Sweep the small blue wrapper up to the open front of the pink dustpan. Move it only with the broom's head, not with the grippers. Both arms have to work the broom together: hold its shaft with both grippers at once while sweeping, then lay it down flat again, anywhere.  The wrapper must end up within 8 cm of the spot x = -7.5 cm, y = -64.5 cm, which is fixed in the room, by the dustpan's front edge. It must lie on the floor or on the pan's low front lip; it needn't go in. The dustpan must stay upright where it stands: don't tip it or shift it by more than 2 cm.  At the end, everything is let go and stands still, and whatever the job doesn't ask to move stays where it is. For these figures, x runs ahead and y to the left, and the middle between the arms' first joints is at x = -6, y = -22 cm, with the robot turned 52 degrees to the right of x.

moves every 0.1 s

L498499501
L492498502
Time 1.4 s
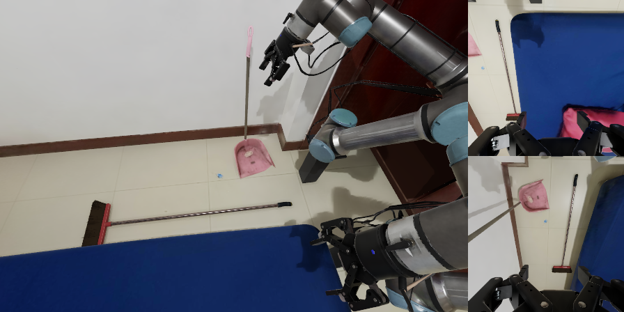C557 R528620418453588494513500401088 L547623265456589492514498401088

L482496505
L468493510
L454491514
L439491519501500499500
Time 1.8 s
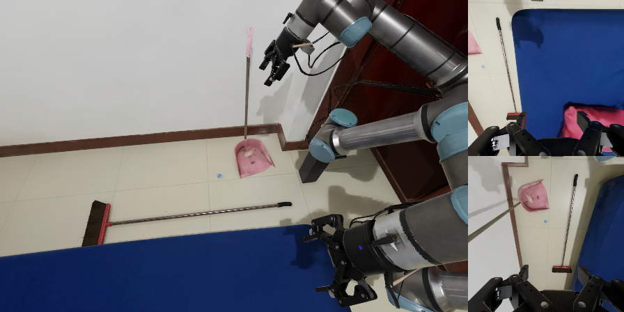C557 R528620418453588494513500401088 L541622266456589492514498401088

L425492524
L411495530
L398501536
L386508542501501499500
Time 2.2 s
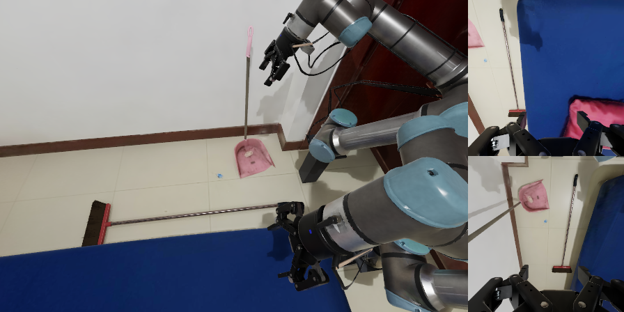C557 R528620418453588494513500401088 L521621273457590492514499401088

L375518547
L401517538
L395526542501500499500
L389538547501500498500
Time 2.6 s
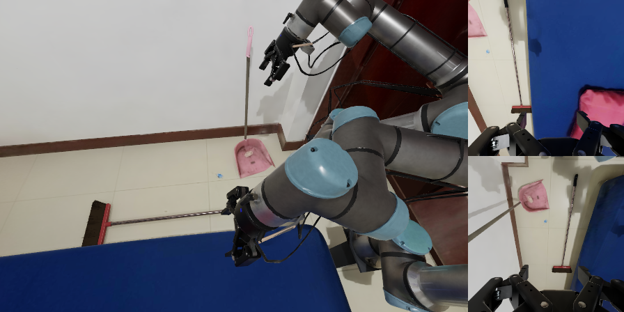C557 R528620418453588494513500401088 L494625283458590493514499401088

L411533539
L399547546
L391562553
L412552543
